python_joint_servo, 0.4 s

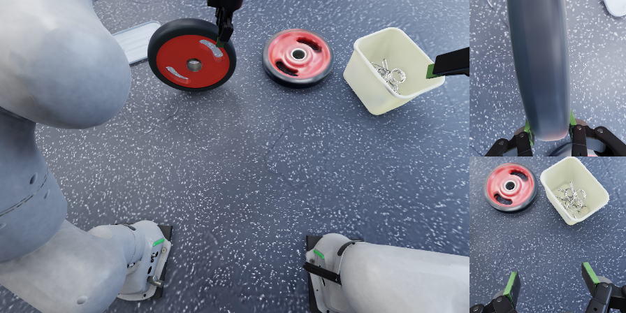R joints -4 -64 -8 -160 -4 127 -6, 350 -371 414, 51 -1 -86, -1 -100 1, 87. L joints -21 32 -4 -80 17 100 -131, 629 92 232, -6 31 -95, 98 21 0, 46. Camera 70 -12 717, 33 5 -94, 7 -100 -3
right.servo_j([-0.067, -1.116, -0.142, -2.794, -0.066, 2.216, -0.110])
right.gripper.move(0.087)
left.servo_j([-0.373, 0.559, -0.072, -1.395, 0.303, 1.747, -2.279])
left.gripper.move(0.046)

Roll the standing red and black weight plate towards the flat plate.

left.servo_j([-0.407, 0.629, -0.072, -1.296, 0.314, 1.681, -2.304])
left.gripper.move(0.005)
